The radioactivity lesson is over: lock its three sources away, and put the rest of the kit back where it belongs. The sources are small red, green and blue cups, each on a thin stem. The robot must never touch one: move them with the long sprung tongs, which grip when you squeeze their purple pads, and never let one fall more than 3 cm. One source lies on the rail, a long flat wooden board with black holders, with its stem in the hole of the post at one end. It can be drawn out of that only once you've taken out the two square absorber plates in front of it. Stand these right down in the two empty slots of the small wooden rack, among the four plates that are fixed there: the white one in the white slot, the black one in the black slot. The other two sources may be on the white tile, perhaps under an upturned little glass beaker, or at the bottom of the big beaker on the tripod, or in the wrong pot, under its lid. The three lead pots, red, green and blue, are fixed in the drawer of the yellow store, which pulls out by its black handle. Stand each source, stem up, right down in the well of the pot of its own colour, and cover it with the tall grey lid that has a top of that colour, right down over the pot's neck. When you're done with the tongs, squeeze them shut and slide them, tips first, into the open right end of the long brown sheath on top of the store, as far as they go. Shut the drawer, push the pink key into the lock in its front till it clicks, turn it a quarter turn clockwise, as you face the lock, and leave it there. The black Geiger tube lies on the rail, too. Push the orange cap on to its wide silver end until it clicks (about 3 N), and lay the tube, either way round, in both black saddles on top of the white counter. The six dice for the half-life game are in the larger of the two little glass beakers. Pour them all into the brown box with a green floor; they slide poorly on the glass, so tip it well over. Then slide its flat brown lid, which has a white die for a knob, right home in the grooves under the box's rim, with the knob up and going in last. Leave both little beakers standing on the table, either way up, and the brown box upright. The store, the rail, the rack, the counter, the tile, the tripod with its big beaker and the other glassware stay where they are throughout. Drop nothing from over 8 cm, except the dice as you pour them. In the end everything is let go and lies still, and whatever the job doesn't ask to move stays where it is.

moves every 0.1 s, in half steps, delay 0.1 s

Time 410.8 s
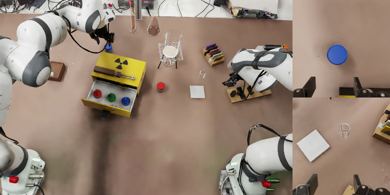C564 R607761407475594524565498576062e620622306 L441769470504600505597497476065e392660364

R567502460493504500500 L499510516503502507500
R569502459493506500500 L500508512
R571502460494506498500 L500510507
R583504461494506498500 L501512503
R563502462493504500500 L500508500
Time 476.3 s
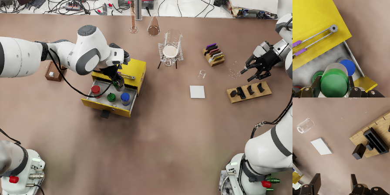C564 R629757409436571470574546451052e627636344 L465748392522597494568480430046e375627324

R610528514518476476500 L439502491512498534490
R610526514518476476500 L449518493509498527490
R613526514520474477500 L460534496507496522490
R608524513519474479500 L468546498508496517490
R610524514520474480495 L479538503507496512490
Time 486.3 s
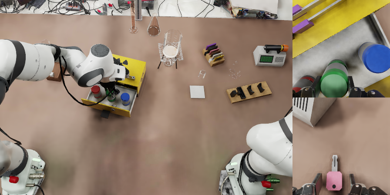C564 R732794435478590538587500549047e666666356 L454768391500600500570500429046e382631329

R495494497
R495496497
R495496497
R495498497
R494500494
R494500494
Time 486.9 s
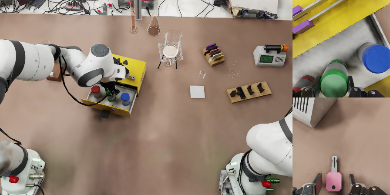C564 R733793435478590538587500549047e666666356 L454768391500600501571500429046e382631329

R496500495
R497500498
hold
hold
hold
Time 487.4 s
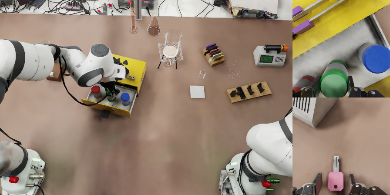C564 R732793435478590538587501549047e666665355 L454768391500600501571500429046e382630329

hold
L498506499
L500510500
L500512500
L501516503
L502514504
L504514505
L506512506
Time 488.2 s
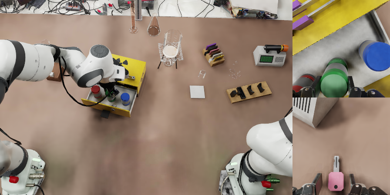C564 R732793435478590538587500549047e665665355 L453769390500600500571500429046e382630329

L507510507
L507510507
L507510507
L507510507
L506510506
L505510503
L505510503
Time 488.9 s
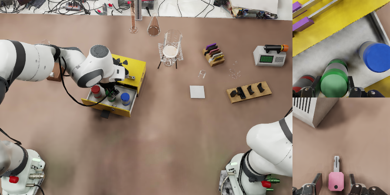C564 R732793435478590538587501549047e665665355 L454769390500600501571500429046e382631330

L503508502
hold
L501496503
L502496501
L502496501
L502496501
L500496500
L500496500
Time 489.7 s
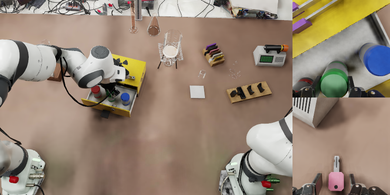C564 R732793435478590538587501549047e665665355 L454771391501600501571500429046e383631330

L498496499
hold
hold
hold
hold
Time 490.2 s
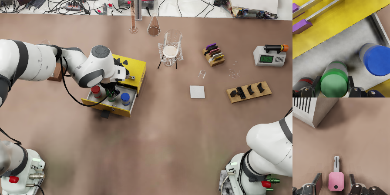C564 R732793435478590538587501549047e665665355 L454770391500600500571500429046e383631331

R501500498499500497460 L498500499
R501500498499500497460 L498504499
R501482498499500497460 L498504499500500500516
R501464498499500497469 L498504499500500500516
R501448498498500499475 L498504499500500500516
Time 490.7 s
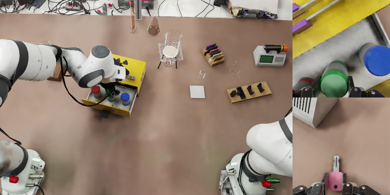C564 R732793435478590538587500549025e665665355 L454770391500600500571500429049e383631331

R498436496498500499475 L500504500500500500509
R495436492497502501475 L498474499501498498500
R492442490 L498444496
R490452489 L496420495501496498500
R490470489496504502490 L490416479505482496500
